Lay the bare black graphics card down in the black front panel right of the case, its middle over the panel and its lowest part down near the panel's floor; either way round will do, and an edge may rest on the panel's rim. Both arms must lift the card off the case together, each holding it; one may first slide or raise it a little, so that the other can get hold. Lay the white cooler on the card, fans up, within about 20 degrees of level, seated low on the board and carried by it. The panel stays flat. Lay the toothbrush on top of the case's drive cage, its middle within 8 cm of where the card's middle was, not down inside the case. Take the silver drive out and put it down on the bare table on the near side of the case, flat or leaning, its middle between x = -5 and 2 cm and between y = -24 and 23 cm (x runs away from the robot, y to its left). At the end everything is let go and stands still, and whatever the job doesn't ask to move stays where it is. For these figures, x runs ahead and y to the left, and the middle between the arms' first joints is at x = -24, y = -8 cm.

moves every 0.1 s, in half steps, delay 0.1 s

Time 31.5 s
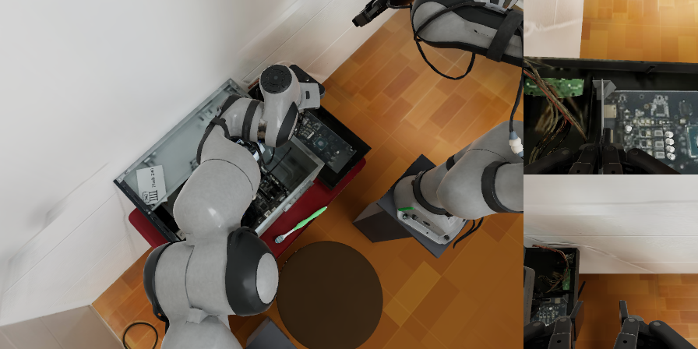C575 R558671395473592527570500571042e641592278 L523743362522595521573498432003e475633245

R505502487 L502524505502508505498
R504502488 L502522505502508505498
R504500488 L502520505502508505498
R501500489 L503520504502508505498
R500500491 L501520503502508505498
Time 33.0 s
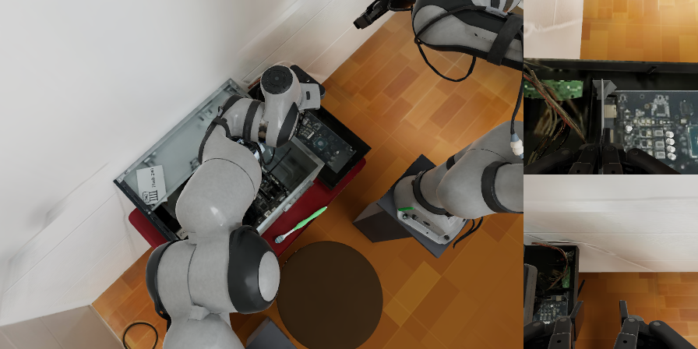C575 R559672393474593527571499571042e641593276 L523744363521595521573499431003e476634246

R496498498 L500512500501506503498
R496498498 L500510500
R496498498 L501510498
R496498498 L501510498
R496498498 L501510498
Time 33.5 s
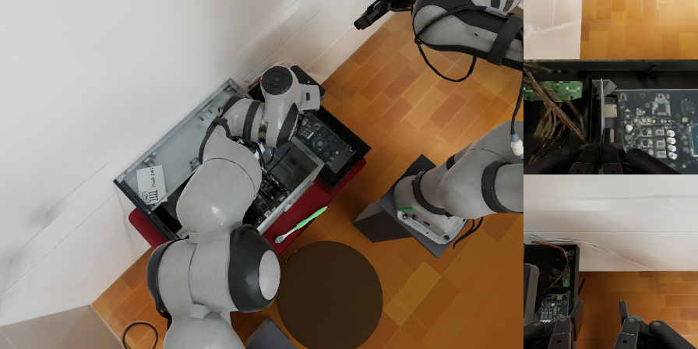C575 R559672393474593527571499571042e641593276 L523745363521595521571500429003e476635246

R496498500 L501510498
R496496500 L499510497
R497496501 L499510497
R497496501 L499510497
R497496501 L499510497
R497498501 L499510497
R497498501 L499510497499500502524
R497498501 L499508497499500502524
R497498501 L502508496500500500524
R497498501 L503502499500498500511
L504494502
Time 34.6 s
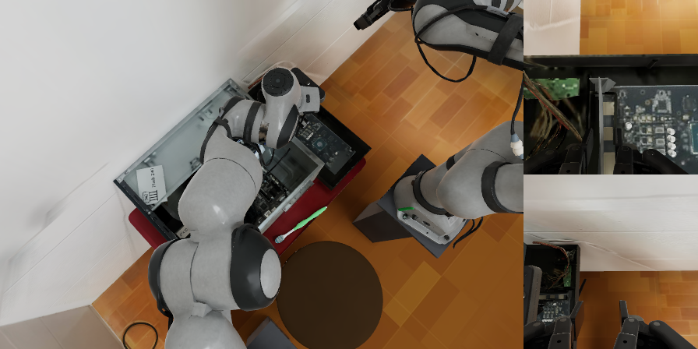C575 R559672393474593526571500570042e641593276 L523747363520596520570500429027e476635247

L501490503
L501488503
L501488503
L501488503
L501488503
L501490503
L498476499
L494464495
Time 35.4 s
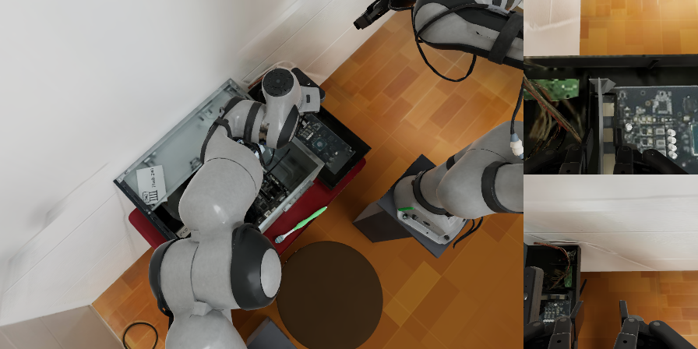C575 R558671393473593526571501570042e641593276 L523747363520596521570501429027e476635247

L502428483499498502500
L511392470497500505500
L525360455495500509500
L534344437492500512500
L541340420488500514500
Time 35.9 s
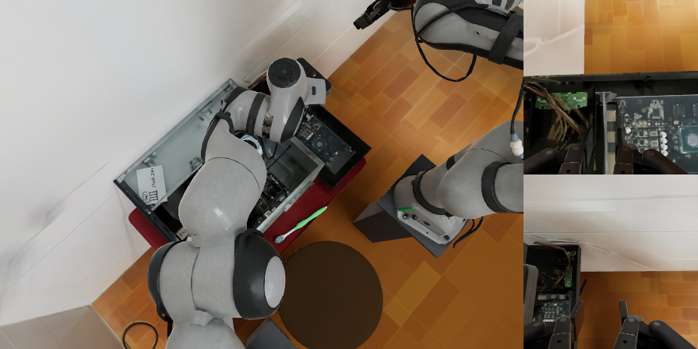C575 R558671393473593526571500571042e641593276 L525735365518596523569504428027e478629244

L544346410488500514500
L544362392487500516500
L544378379489500517500
L534412371488498514500
L525438367488498514500
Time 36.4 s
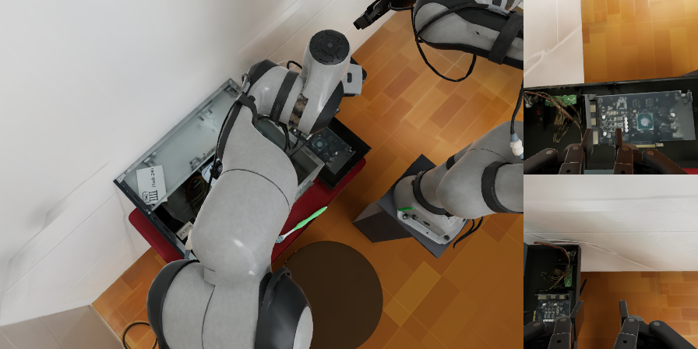C575 R558671393473593526571500571042e641593276 L535707354510598520566509425027e485613234

L516460367489498512500
L504478394491496509500
L501488393491496509500
L500494386491496509500
L504496374491496509500
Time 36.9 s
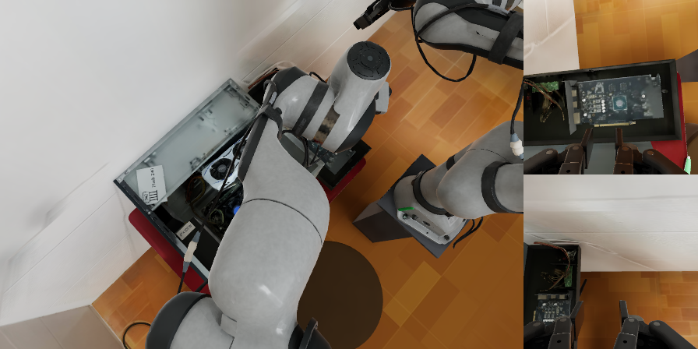C575 R558671393473593526571500571042e641593276 L540700339503598517564511424027e489603223

L499494392494496508500
L495492390495494509500
L495492387495494509500
L499496378495494509500
L495498399496494507500
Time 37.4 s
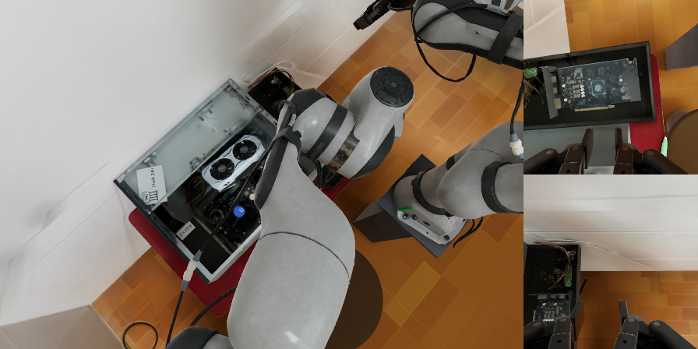C575 R558671393473593526571500571042e641593276 L543700324499599514562512422027e493596213

L492498397498494508500
L493498395498494508500
L496500385500496509500
L490500405500496509500
L486504401500496509500
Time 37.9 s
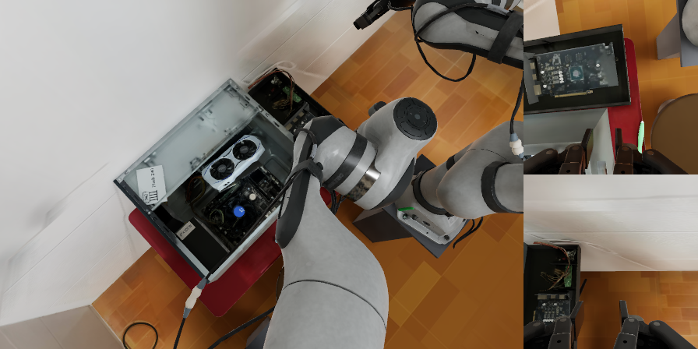C575 R558671393473593526571500571042e641593276 L547699309495599512561512421027e498592202

L482510399499496511500
L485516389499498511500
L483514410500498509500
L474526415501500512500
L466540417501500512500
